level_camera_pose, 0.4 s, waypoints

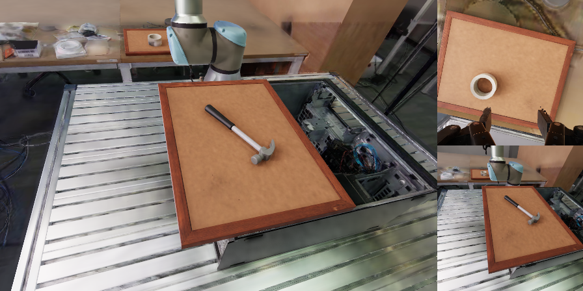R -216 331 1303, 0 100 0, 86 0 51, 61. Camera 508, 9 73 68, 99 -12 0
R446583576500600500586500551061

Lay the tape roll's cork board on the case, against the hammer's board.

R456603612500600500576500565013
